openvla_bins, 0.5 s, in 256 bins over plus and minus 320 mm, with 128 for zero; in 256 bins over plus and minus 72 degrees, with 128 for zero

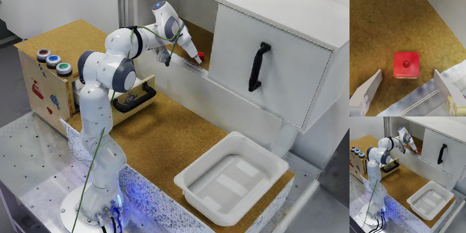R 103 -287 1836, 50 52 69, 32 63 -71, 80. Camera 1247, 5 -75 -66

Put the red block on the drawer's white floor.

133 129 131 128 128 128 255
